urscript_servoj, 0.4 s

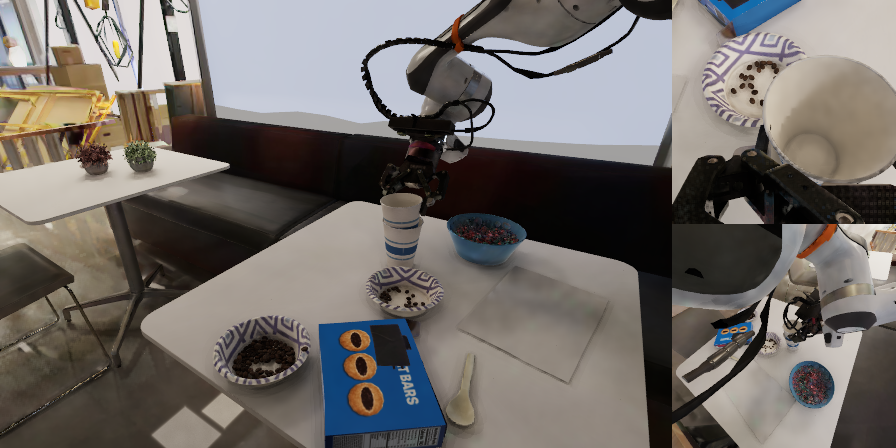R joints -26 54 -4 -72 41 96 46, 640 -168 136, -2 70 -71, 100 0 -3, 82. Camera 331 519 444, 53 -74 -42, -82 -57 -1
servoj([-0.4531, 0.9342, -0.0650, -1.2489, 0.7115, 1.6754, 0.7995])
rq_move(16)

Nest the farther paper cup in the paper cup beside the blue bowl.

servoj([-0.4504, 0.9588, -0.0599, -1.2313, 0.7192, 1.7035, 0.7813])
rq_move(0)
